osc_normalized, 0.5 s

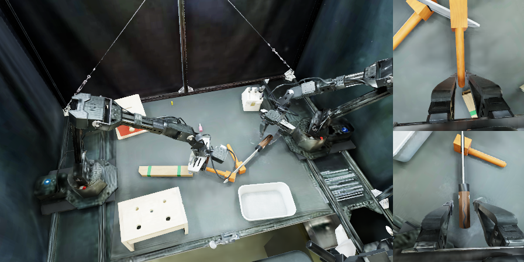R 12 -267 65, -33 47 -82, 84 54 -3, 38. L -45 16 36, -15 -26 -95, -84 54 -2, 14. Camera -510 150 905, 60 -13 -79, -22 -97 -1

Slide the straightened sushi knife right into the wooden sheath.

[-0.008, -0.016, 0.000, 0.004, -0.020, -0.009, -0.29, 0.000, 0.000, 0.000, 0.000, 0.000, 0.000, 1.00]
